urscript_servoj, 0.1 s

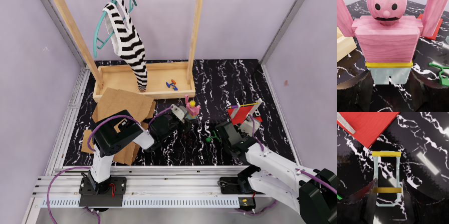R joints 30 58 20 -27 50 59, 214 -309 53, 63 -52 -58, -65 -76 -3, 40. L joints -53 117 40 75 -1 0, 307 -87 95, 61 -79 -2, -79 -61 0, 54. Camera -118 7 853, 51 2 -86, 0 -100 -2
servoj([0.5259, 1.0038, 0.3425, -0.4712, 0.8652, 1.0300]) # right
rq_move(140) # right
servoj([-0.9235, 2.0354, 0.6967, 1.3166, -0.0101, 0.0002]) # left
rq_move(97) # left

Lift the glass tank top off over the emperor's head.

servoj([0.5132, 1.0315, 0.2923, -0.4393, 0.9072, 1.0390]) # right
rq_move(157) # right
rq_move(215) # left
